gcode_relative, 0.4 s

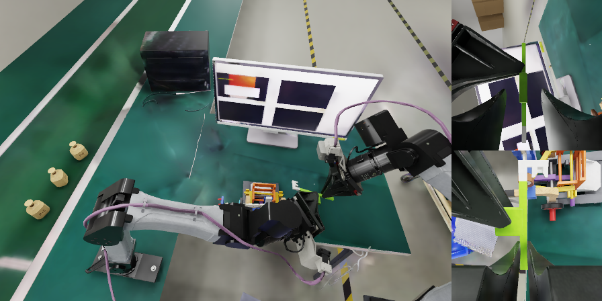R 214 -121 276, -15 71 -69, 99 7 -15, 7. L 183 -87 274, 52 -80 -31, -16 27 -95, 39. Camera -141 80 869, 60 11 -79, 18 -98 0

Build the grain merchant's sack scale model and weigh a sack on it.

T1 G91 G1 X0.0 Y0.0 Z0.0 A0.0 B0.0 C0.0 S0.0
T2 G91 G1 X3.4 Y-1.7 Z-0.8 A0.0 B0.0 C0.0 S37.7
